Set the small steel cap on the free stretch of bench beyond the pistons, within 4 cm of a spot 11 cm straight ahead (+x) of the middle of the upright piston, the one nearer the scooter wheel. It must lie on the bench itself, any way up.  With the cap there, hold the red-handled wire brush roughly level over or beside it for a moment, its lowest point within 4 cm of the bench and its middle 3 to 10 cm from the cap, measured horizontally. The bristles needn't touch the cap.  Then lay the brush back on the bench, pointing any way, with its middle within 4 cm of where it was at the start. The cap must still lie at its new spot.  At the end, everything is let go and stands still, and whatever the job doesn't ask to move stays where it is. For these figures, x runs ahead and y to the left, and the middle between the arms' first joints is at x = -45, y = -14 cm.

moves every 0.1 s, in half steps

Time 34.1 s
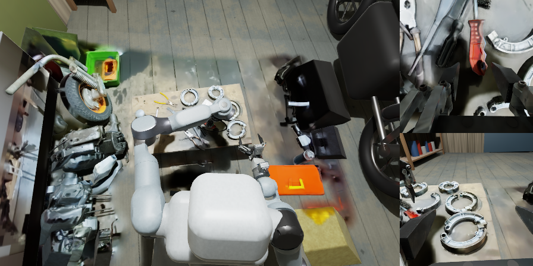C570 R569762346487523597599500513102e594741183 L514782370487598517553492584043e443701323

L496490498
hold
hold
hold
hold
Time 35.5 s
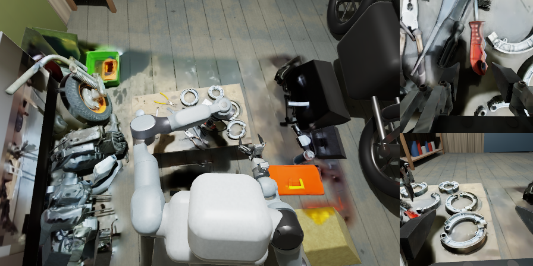C570 R569762346487523597599500513102e594741183 L514781369487598517553492584043e443700323

done
